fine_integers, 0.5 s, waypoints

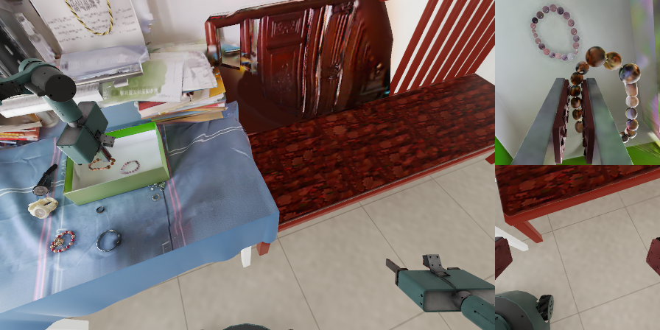R 352 -408 30, 63 3 -77, 2 -100 -2, 86. L 640 417 99, 1 0 -100, -100 -4 -1, 7. Base. Camera 211 0 653, 58 0 -81, 0 -100 0
35199,-40806,3005,-29367,-134,-10478,8600,63951,41712,9894,-22610,21752,-168,661,0,0,0

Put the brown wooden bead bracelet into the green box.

35208,-40807,3001,-29372,-118,-10479,8600,63850,41714,2288,-22593,21766,-155,0,2,1,6
